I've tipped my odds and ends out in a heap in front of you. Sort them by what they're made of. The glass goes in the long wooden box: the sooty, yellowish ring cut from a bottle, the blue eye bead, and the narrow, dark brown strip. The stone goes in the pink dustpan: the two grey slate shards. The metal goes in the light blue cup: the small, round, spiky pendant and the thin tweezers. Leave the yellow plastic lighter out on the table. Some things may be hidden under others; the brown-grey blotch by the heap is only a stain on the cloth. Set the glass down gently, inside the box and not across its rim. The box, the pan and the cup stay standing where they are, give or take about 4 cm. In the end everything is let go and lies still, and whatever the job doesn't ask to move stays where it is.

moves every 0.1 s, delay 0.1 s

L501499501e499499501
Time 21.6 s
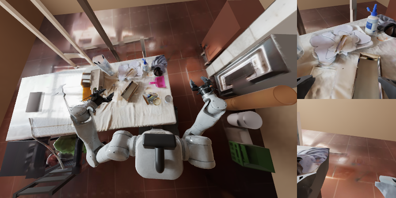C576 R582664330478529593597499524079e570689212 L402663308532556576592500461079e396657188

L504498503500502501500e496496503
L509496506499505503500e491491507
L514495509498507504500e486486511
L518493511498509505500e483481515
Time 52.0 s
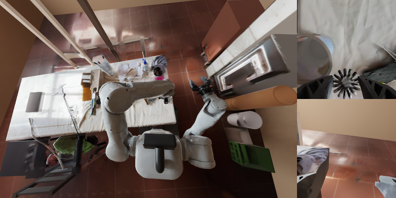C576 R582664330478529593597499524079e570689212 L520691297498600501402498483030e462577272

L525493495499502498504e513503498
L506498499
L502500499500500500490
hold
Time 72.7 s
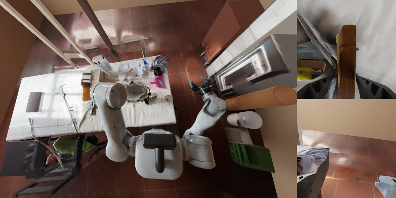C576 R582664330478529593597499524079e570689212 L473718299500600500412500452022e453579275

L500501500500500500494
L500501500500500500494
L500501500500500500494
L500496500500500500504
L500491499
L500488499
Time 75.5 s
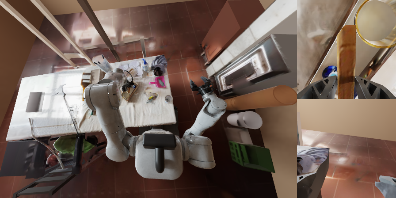C576 R582664330478529593597499524079e570689212 L433699329501600506400500505020e450577273

hold
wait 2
L501506501500501500500
L501511503
L502513503500502500500
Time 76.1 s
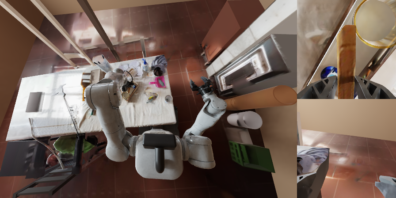C576 R582664330478529593597499524079e570689212 L433700329500600506400500505020e450578273

L502514503
L502514502
L501514501
L501514501
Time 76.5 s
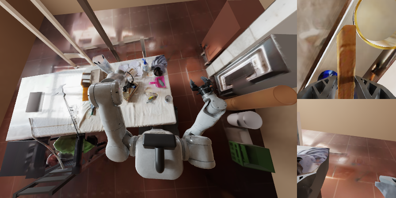C576 R582664330478529593597499524079e570689212 L433707330500600506400500507020e450582276

L501514500
L501514500
L501514501
L501514501
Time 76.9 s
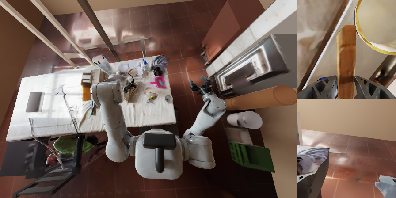C576 R582664330478529593597499524079e570689212 L433711330500600506400500507020e449585278

L502514501
L502510500
L501507501
L501503501500500500514
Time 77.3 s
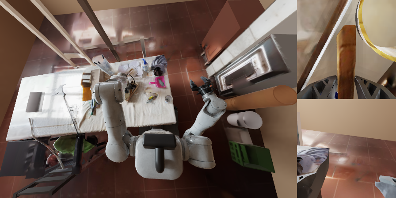C576 R582664330478529593597499524079e570689212 L433716330500600506400500507020e449588280

L501501501500500500505
hold
hold
hold
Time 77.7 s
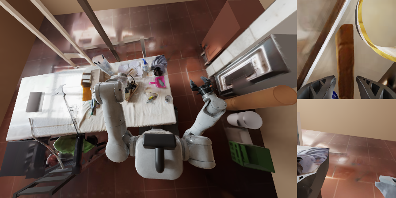C576 R582664330478529593597499524079e570689212 L433716330500600506400500507025e449588280

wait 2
L501495500
L500490500
L500487501
L500486501
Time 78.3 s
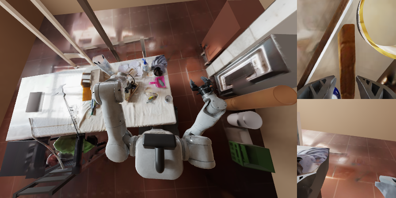C576 R582664330478529593597499524079e570689212 L434714330501600506400500507025e449587279

L499486500
L498486500
L498487500
L499486500
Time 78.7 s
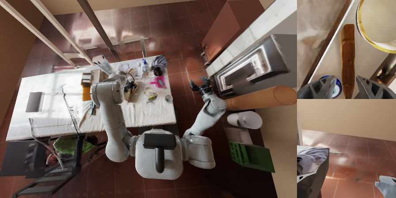C576 R582664330478529593597499524079e570689212 L434709330501600506400500507025e450583277

L499486500502492502500
L498486501504484503500
L498485500504482503500
L498484499504482503500
